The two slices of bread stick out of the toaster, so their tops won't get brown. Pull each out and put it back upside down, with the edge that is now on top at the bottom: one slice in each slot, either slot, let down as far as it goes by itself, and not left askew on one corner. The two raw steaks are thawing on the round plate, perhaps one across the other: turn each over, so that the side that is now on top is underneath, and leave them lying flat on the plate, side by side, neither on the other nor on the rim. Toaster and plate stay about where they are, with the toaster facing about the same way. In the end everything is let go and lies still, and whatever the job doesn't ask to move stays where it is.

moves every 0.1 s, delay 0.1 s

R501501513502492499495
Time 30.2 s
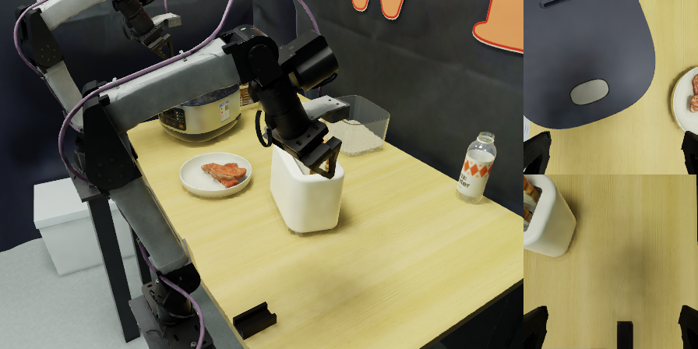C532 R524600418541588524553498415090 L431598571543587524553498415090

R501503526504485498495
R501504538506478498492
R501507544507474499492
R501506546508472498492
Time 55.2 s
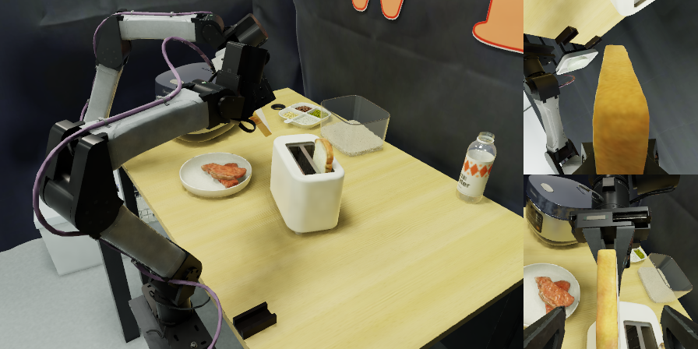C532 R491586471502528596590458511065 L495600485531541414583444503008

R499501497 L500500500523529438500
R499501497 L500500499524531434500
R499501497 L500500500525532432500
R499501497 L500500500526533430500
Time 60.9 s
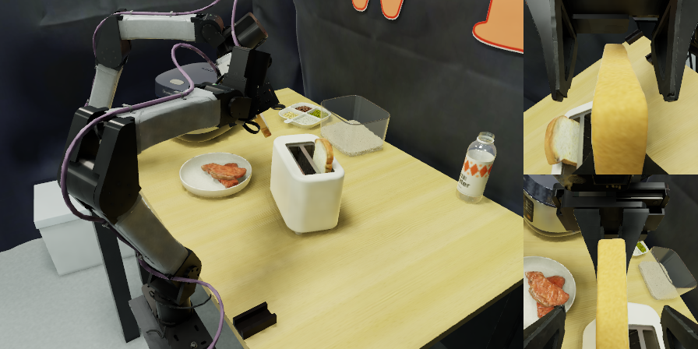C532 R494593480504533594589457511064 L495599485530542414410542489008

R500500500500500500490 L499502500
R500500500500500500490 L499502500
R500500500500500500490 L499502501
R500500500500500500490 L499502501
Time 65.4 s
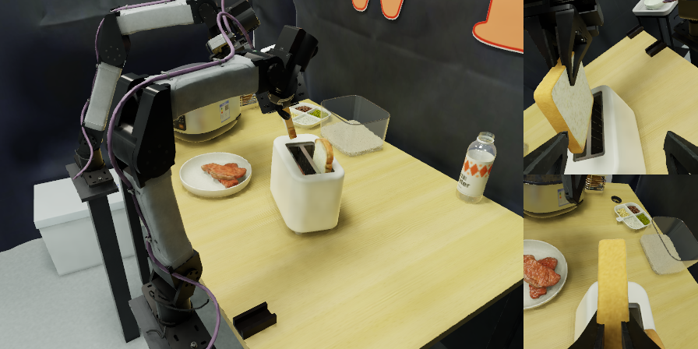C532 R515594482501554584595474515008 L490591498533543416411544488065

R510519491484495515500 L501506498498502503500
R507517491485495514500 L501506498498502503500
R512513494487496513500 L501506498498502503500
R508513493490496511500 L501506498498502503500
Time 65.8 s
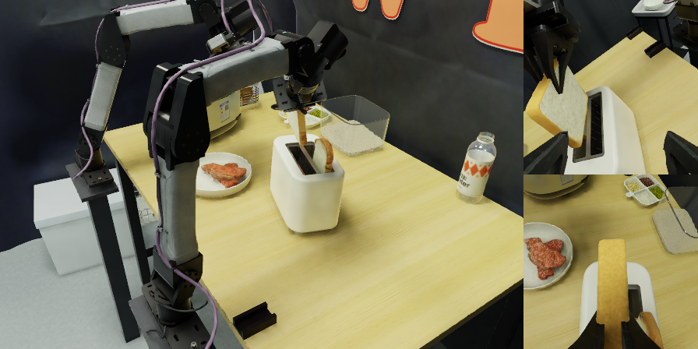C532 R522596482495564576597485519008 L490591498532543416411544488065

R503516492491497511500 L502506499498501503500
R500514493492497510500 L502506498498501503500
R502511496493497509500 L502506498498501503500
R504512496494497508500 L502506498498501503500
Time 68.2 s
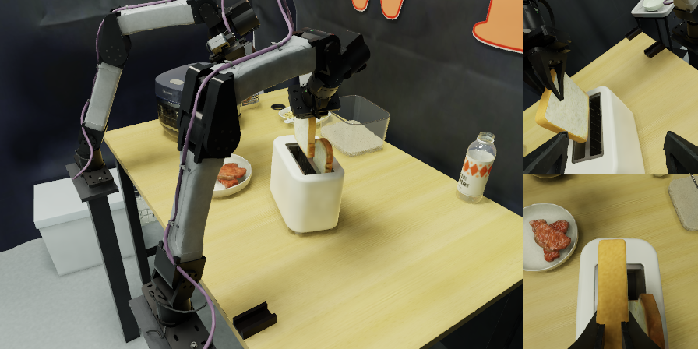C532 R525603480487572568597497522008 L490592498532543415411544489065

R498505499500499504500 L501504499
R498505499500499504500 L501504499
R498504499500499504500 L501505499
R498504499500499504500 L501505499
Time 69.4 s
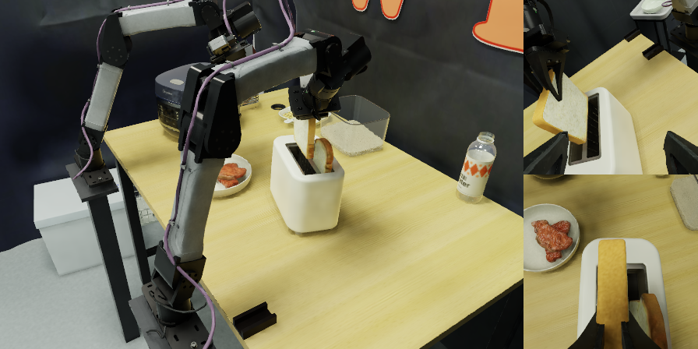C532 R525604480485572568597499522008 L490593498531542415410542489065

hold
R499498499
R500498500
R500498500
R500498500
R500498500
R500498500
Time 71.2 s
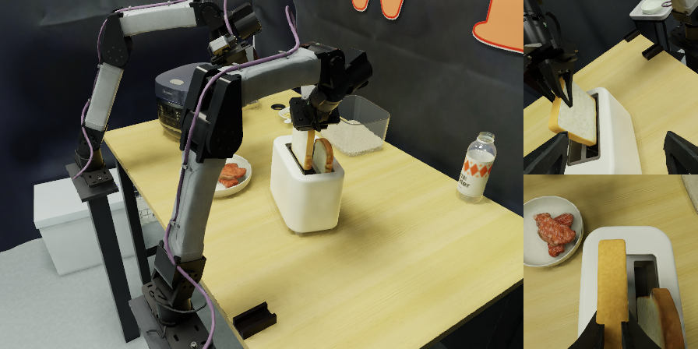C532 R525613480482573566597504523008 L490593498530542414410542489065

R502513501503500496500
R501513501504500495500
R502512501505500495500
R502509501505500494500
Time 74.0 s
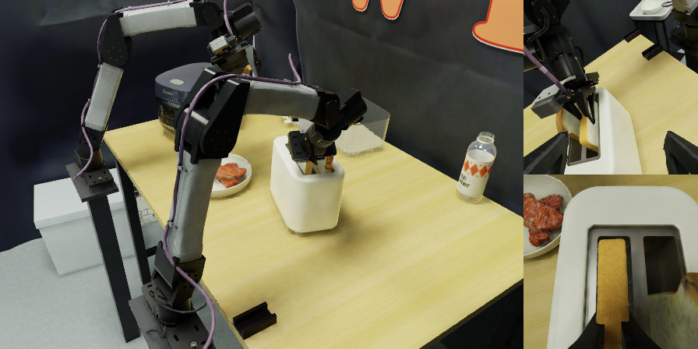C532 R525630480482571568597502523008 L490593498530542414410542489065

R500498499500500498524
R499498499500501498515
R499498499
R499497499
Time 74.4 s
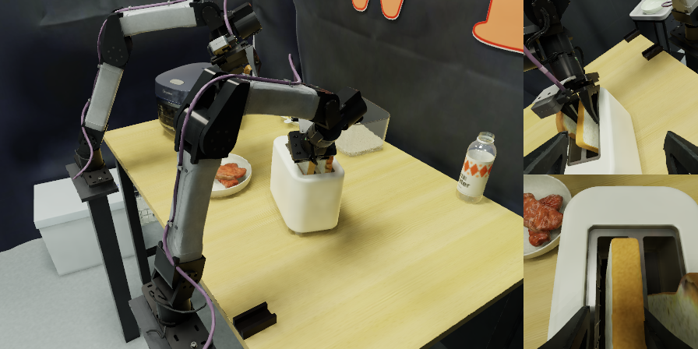C532 R525631480483571568597502523031 L490593498530542414410542489065

R500496499
R499496498
R499496498
R499486498
R499477498
R499464498
R499454499
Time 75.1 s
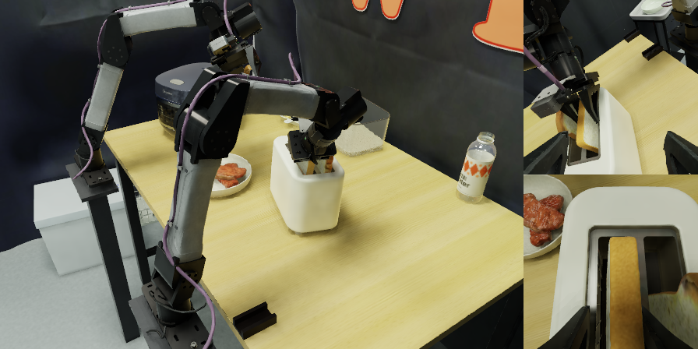C532 R525627480483571568597502523031 L490593498530542414410542489065

R501453498
R502457496500500500500
R508470495501500501500
R514484495501500503500
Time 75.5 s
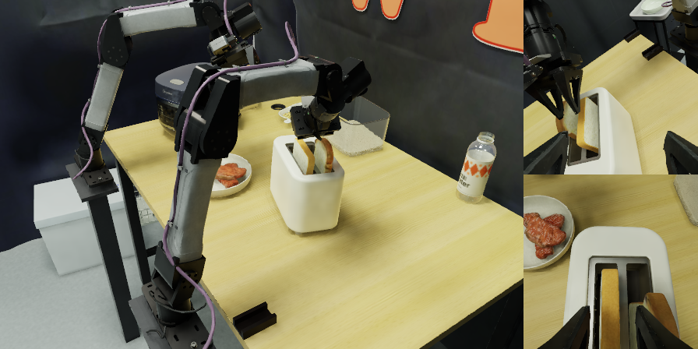C532 R527611481486569571597496523031 L490593498530542414410542489065

R518498495501500505500
R517502497502500504500
R513500498503499503500
R508497500503499501500
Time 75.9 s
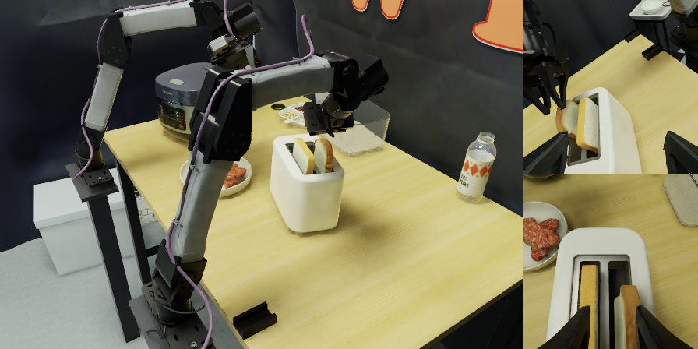C532 R534612479484568572598501521031 L490593498530542414410542489065

R507495501504499500500
R507496501503499500500
R509498501503499500500
R509499501
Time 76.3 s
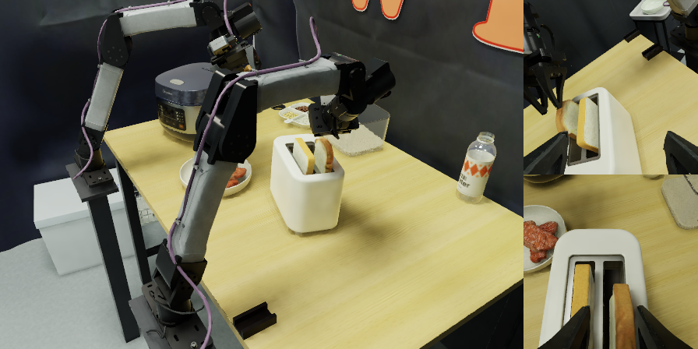C532 R536612480483565574598500522031 L490593498530542414410542489065

R506502500
R503503501
R502501501
R502501501
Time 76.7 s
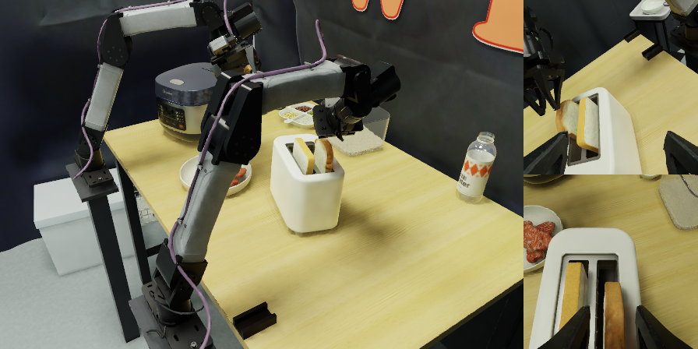C532 R537612480483565574597501522031 L490593498530542414410542489065

R502501501
R502501501
R502501501
R502501501
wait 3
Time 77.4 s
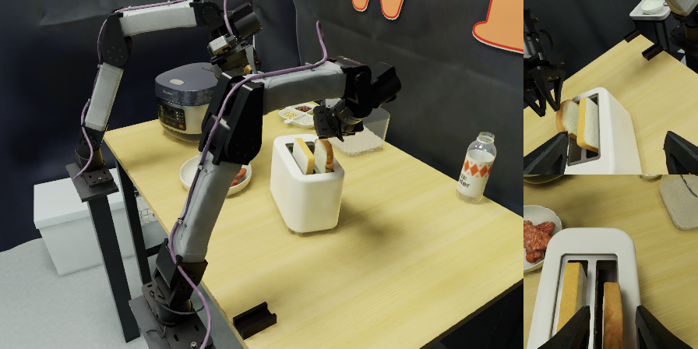C532 R538613480482565574597501523031 L490593498530542414410542489065

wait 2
R500503500
R500507500
R499513500
R498518499
R499519499
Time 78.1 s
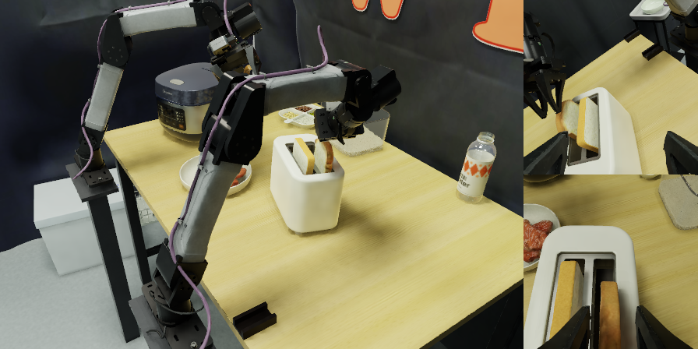C532 R538617480482565574597501523031 L490593498530542414410542489065

R499514500
R500508500
R499505500
R499503499
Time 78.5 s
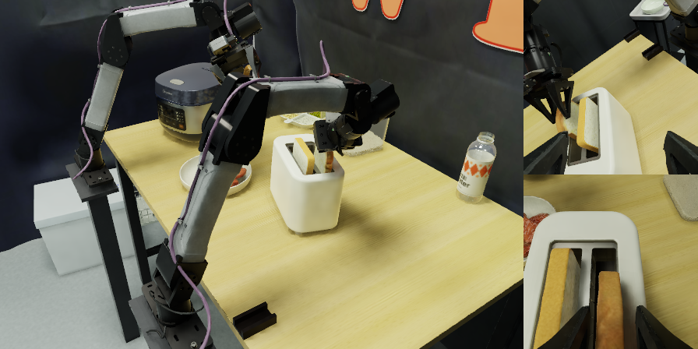C532 R538622480482565574597502523031 L490593498530542414410542489065

R498504499
R498504498
R498504498
R497503498
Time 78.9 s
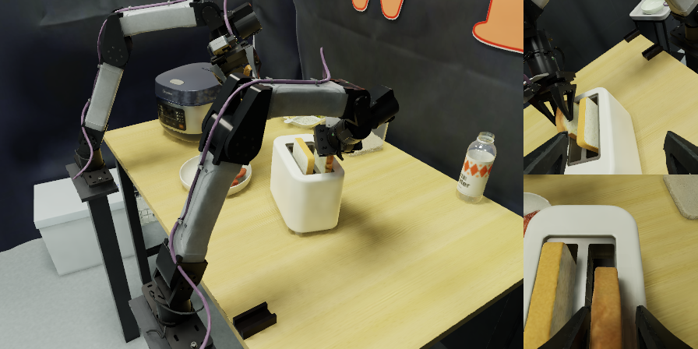C532 R538625480482565574597502523031 L490593498530542414410542489065

R497499498
R497496499
R497494499
R497494498
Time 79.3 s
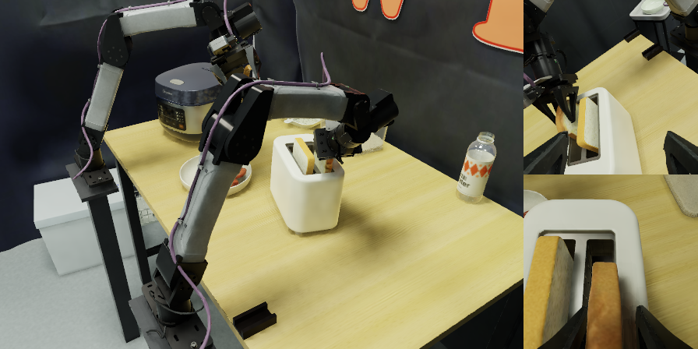C532 R539626480482565574597501523031 L490593498530542414410542489065

R497495498
R496495498
R496494498
R496495498
R496495498
R496495498
R496495498
R496495498
R496495498
R495495497501500500495
R493495497501500500495
R493494497501500499490
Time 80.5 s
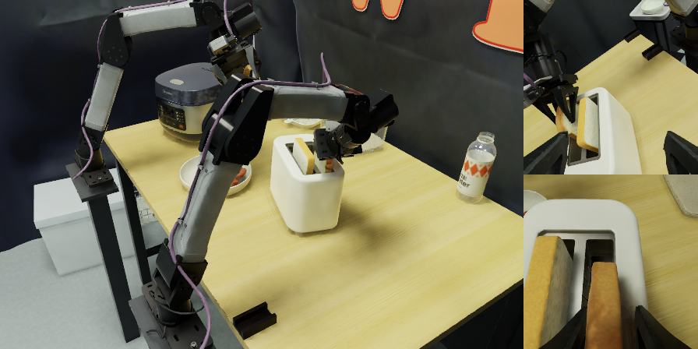C532 R538628480481564574597502523027 L490593498530542414410542489065

R493491497501500498490
R494486498502500498490
R495483498502500498490
R496476499502500498492
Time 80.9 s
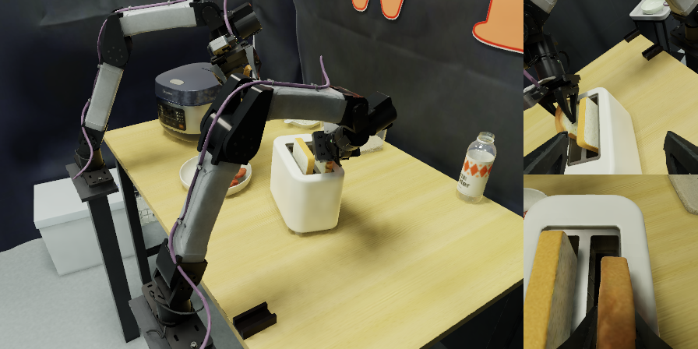C532 R537628480481564574597502523012 L490593498530542414410542489065

R496468499501500498494
R496453499
R496442499502500497500
R490438497503500497500
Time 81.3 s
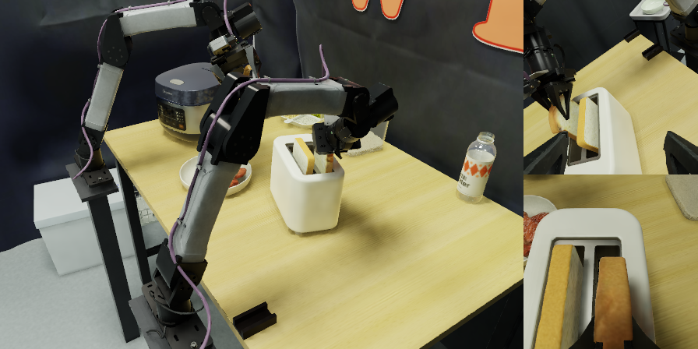C532 R537619480481564574597502523007 L490593498530542414410542489065

R484438495504500496500
R470445492507500495500
R457447490510500494500
R449456491514500493500
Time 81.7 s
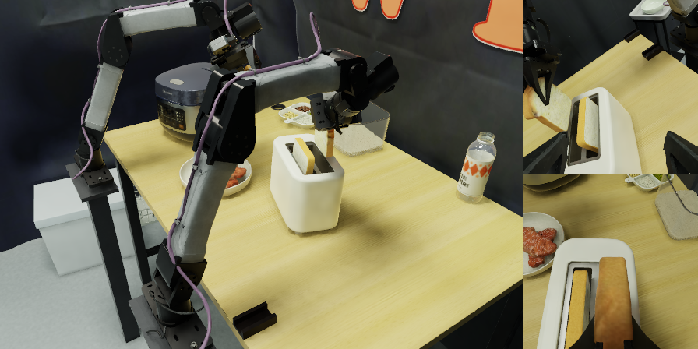C532 R533604477485561578597495522007 L490593498530542414410542489065

R449463499517500490500
R461475504516500491500
R466480508517500490500
R468482509519501488500
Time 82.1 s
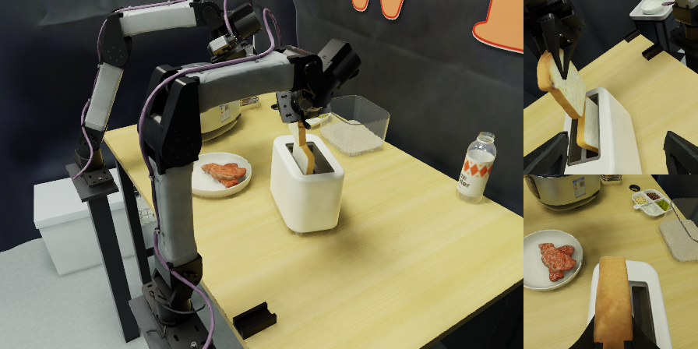C532 R517597475489551585596484522007 L490593498530542414410542489065

R470483508517501489500
R468477508519501488500
R473474509520502487500
R473479507518503488500
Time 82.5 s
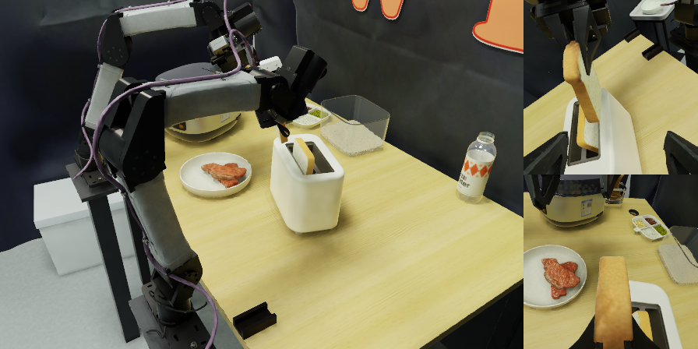C532 R504596476490539592594473522007 L490593498530542414410542489065

R478480507516504489500
R485480506515505490500
R490482505513506491500
R493484504511506493500
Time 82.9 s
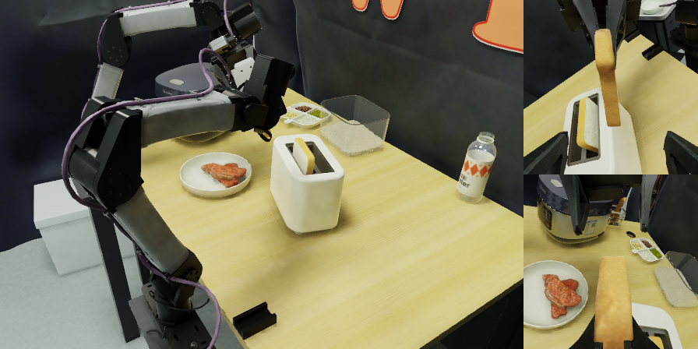C532 R495595477491528596591464519007 L490593498530542414410542489065

R495485503509506494500
R499486502507505495500
R499489502507505496500
R498492503506505497500
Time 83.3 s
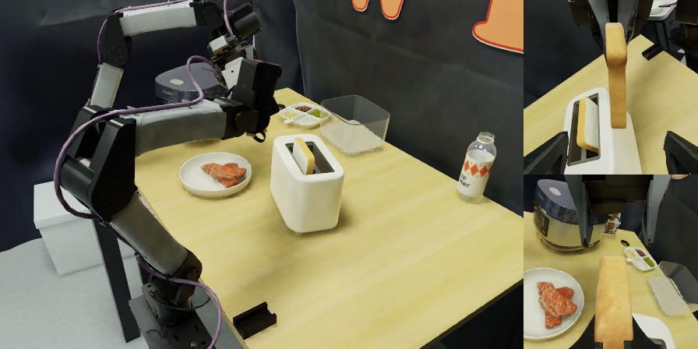C532 R493593478494523597590459516007 L490593498530542414410542489065

R496493502505504497500
R499493502504504498500
R503493502504504498500
R504494502503504499500
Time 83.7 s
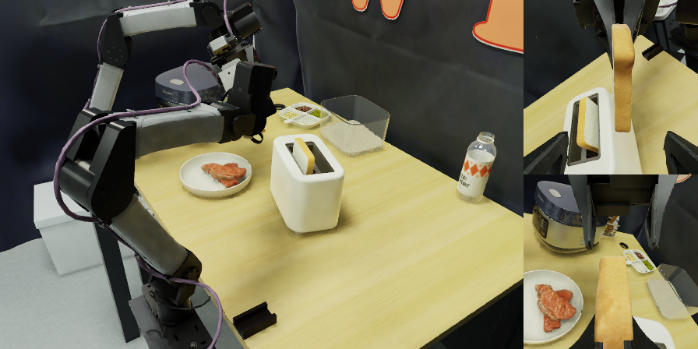C532 R492594479494522597589458515007 L490593498530542414410542489065

R503495502503504499500
R503495502502504499500
R503495501502504499500
R503495501502504499500
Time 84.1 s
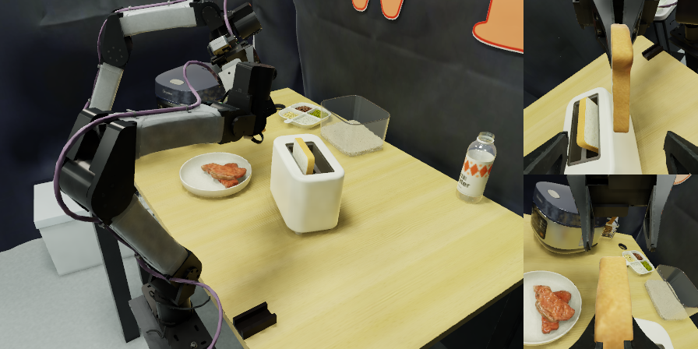C532 R492594479494522597589458515007 L490593498530542414410542489065

R503495501502504499500
R502495501502504499500
R502495501502504499500
R502495501502504499500
R502495501502504500500
R502495501502504500500
R502495501502503499500
R502495500502503499500
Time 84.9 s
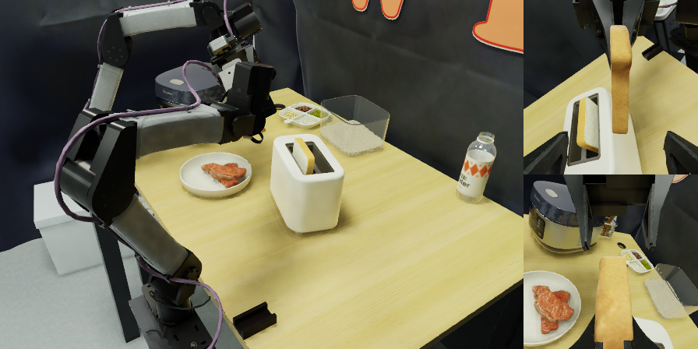C532 R492594479495522597590458514007 L490593498530542414410542489065

R501495500502502499500
R501495500502502499500
R501495500502502499500 L502501491499501500500
R501495500502502499500 L504502482498501500500
R501495500502502499500 L506504475497501500500
R501495500 L506505474
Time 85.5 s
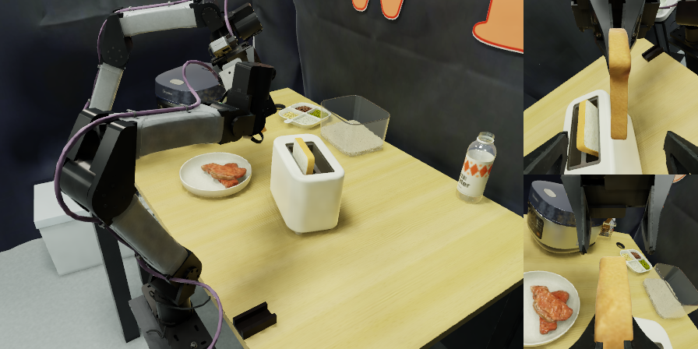C532 R493593479496521598590458513007 L491595494528541413409540490065

R500496500 L505498483
R500497500 L505493488499499496500
L505493490500499496500
L504496490500499497500
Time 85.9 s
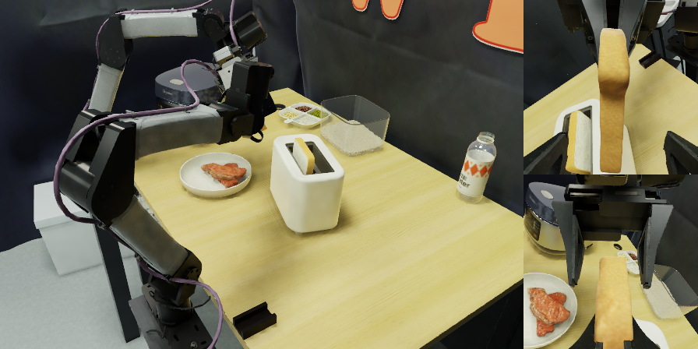C532 R493593479497520598590457512007 L493597489527540412409540490065

L502496491
L502499493
L503499494501498498500
L503499493501498498500
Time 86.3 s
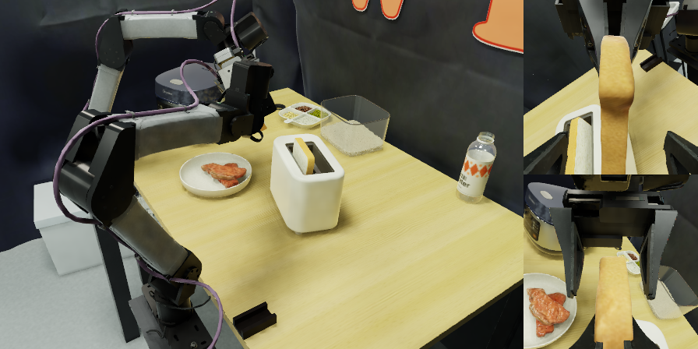C532 R493592479497520598590457511007 L493597486526539412409539490065

L503499492502498497500
L503498493502497497500
L503498496502497497500
L502495499502497497500
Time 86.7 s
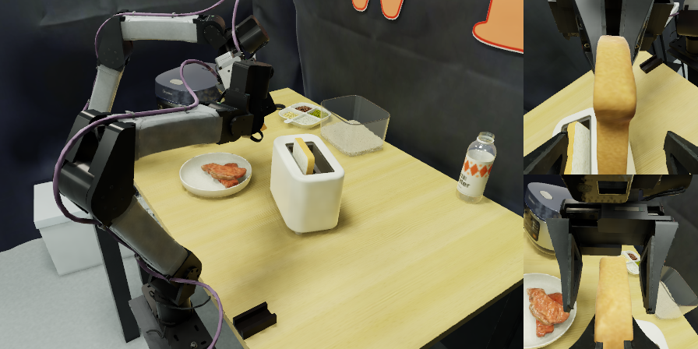C532 R493592479498520598590457511007 L494599483526539411408539490065

L501493501502497497500
L500493501502497497500
L500493501502498497500
L500493501502498497500
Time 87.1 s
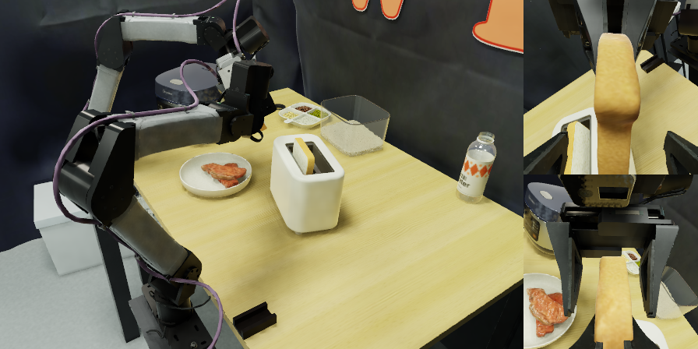C532 R493592479497520598590457511007 L494599483526539412409539490065

L500494501502498497500
L500494501502498497500
L500494501502498497500
L500494501502498497500
L500494501502498497500
L500494501501498497500
L499495500
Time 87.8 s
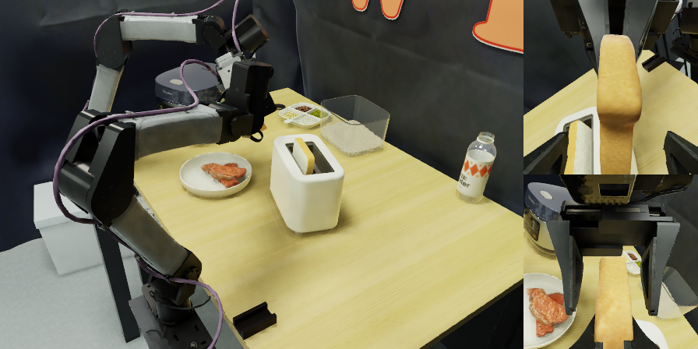C532 R493592479497520598590457511007 L494598483528539412410541489065

hold
hold
L501503499
L501503499
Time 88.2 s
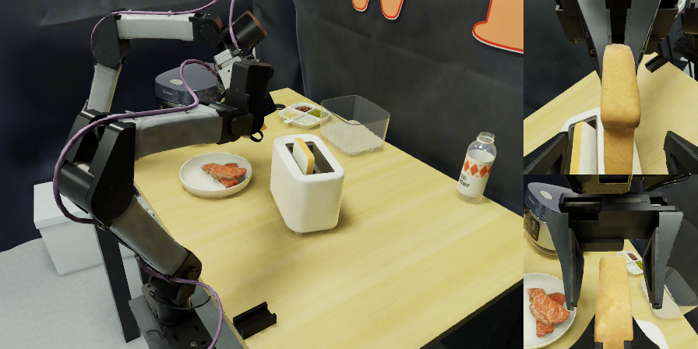C532 R493592479497520598590457511007 L494597484529539412410542489065

L501502499
hold
hold
L500501500500500501495
L500501500500500501495
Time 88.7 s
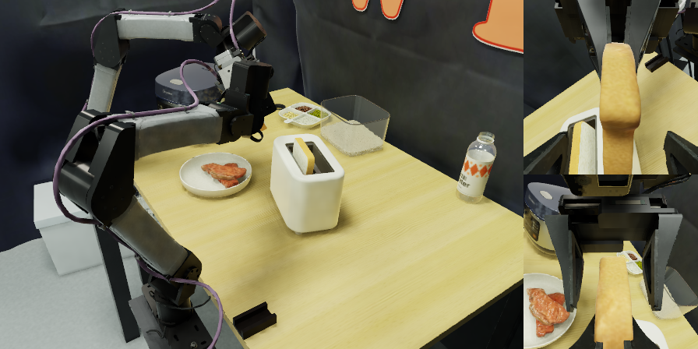C532 R493592479497520598590457511007 L494597483529539413410542489064

L500501500500500501490
L500501500500500501490
L500501500500500501490
L500501500500500501490
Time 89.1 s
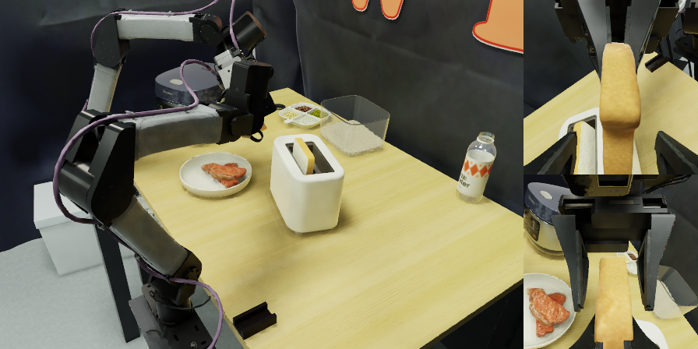C532 R493592479497520598590457511007 L494597483529539413410542489050

L500501500500500501490
L500501500500500501490
L501501500500500500490
L501501500500500500490
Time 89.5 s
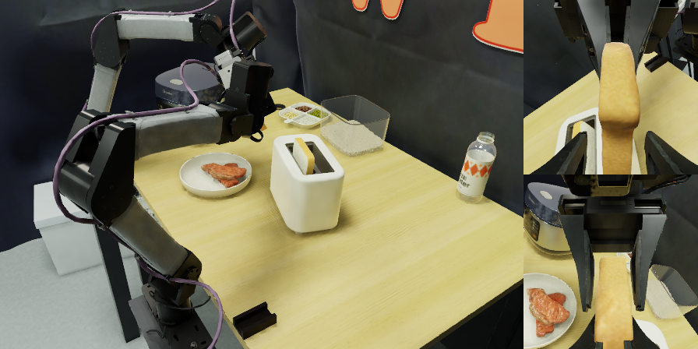C532 R493592479497520598590457511007 L494597483529539413410542489035

L501501500500500500490
L501500500500500500490
L501501500500500500490
L501500500500500500490
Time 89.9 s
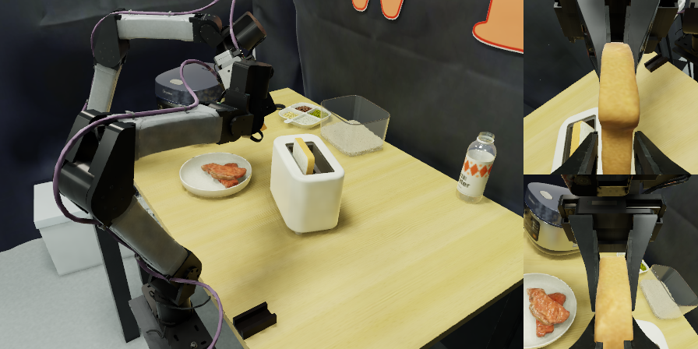C532 R493592479497520598590457511007 L494597483529539413410542489020

L501501500500500500490
L501500500500500500492
L501500500500500500494
hold
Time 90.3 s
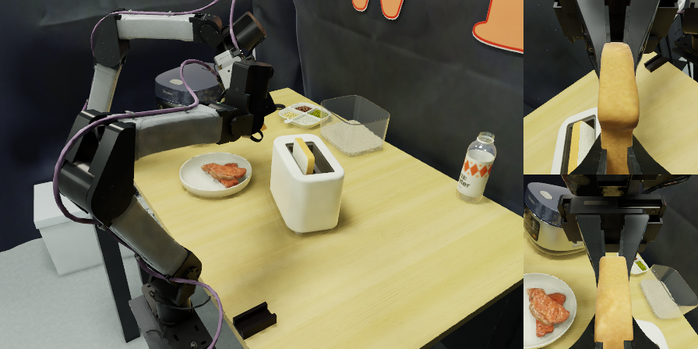C532 R493592479498520598590457511007 L494597483529539413410542489008

hold
hold
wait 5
R500501500500500500540
R500501500500500500540
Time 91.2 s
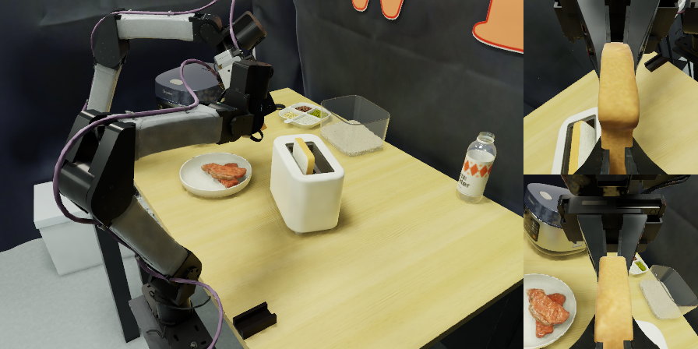C532 R493592479498520598590457511023 L494597483529539413410542489007

R500501500500500500540
R500501500500500500520 L501502500
R500501500500500500512 L501502500
L501502500
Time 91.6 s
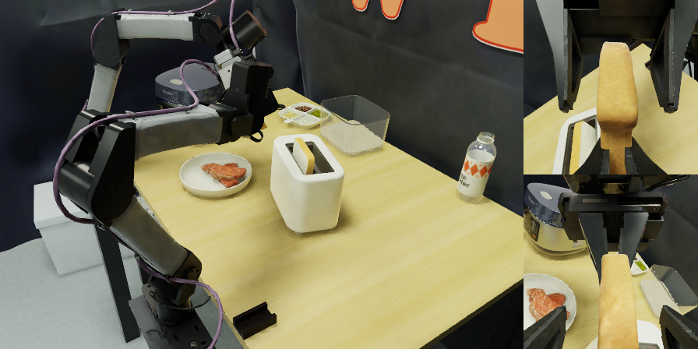C532 R493592479498520598590457511065 L494596483529539413410542489007

L501502500
L500503500
L501503500
L500503500
L500503500
R498494494498501500500 L500503500
R495487488497501500500 L500503500
R494482484496502499500 L500503500
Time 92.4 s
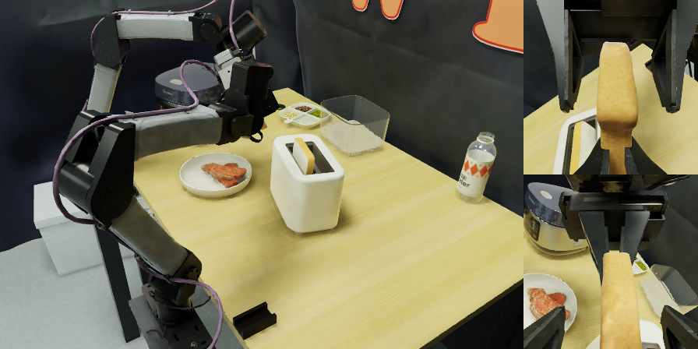C532 R492592478497521598590458511065 L494596483529539413410542489007

R496479483496502499500 L501503500
R498484485496503499500 L500502500
R500494490495503500500 L500502500
R501497492495503501500 L500502500
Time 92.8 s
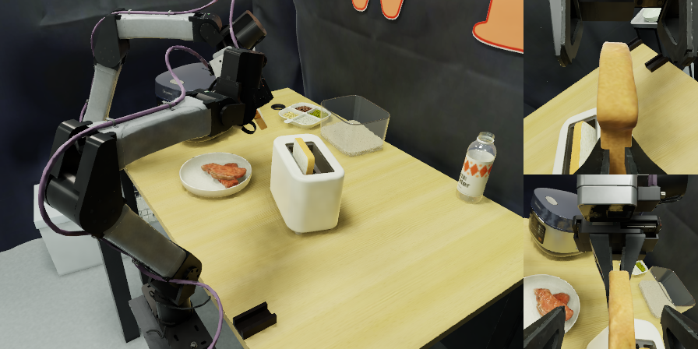C532 R489586474498522597589456512065 L494596483529539413410542489007

R502496492496503500500 L500502500
R502492492497502500500 L500502500
R501489491497502499500 L500502500
R502488491498502499500 L500502500
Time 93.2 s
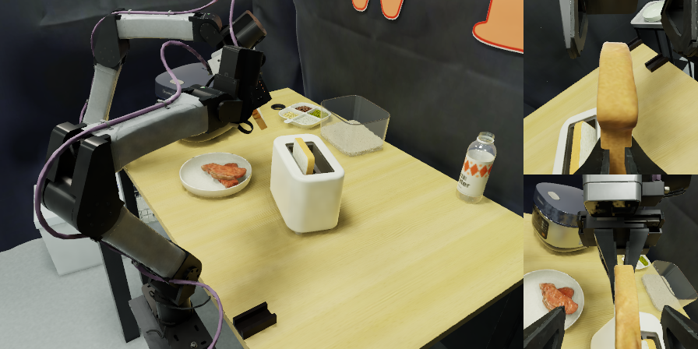C532 R488586473499526597590458513065 L494596483529539413410542489007

R502489491498502499500 L500502500
R502493493498502499500 L500502500
R502495495
R503496497 L501501500496495511500
